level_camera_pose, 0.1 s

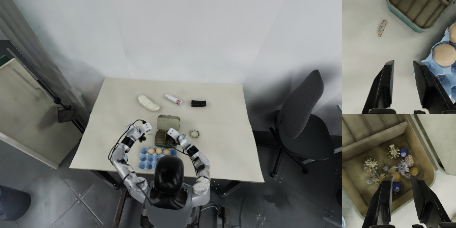R 39 1092 536, -35 82 45, 60 -18 78, 24. L -157 1025 512, 29 94 18, 52 0 -85, 26. Camera 1119, 1 83 56, 100 -1 0
R510773384465582545560482578024 L461756378529594518552500415026

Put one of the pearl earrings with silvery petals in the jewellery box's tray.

R510766382466582545558481579023
